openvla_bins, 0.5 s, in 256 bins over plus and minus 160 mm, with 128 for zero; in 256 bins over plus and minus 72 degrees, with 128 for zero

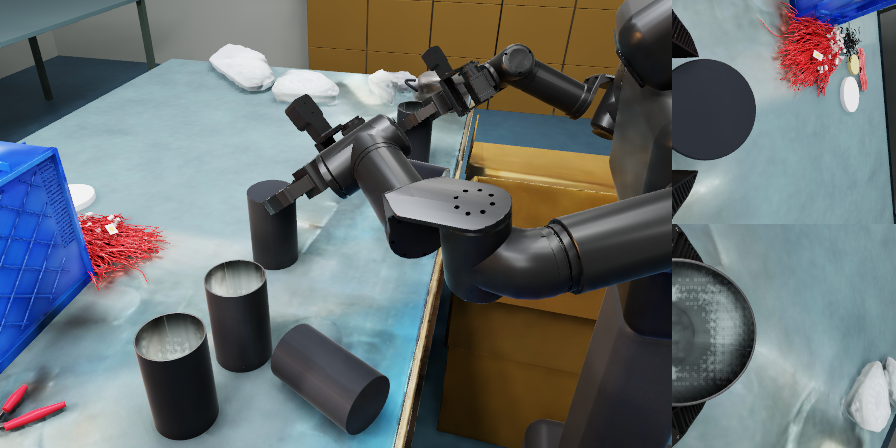R 185 -257 1478, -59 29 75, 64 -41 66, 89. L -108 -47 1072, -66 34 67, 51 -46 73, 94. Camera 663, -1 -85 -53

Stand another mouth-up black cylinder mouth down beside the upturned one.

124 117 111 115 124 134 205 149 123 125 143 131 119 255
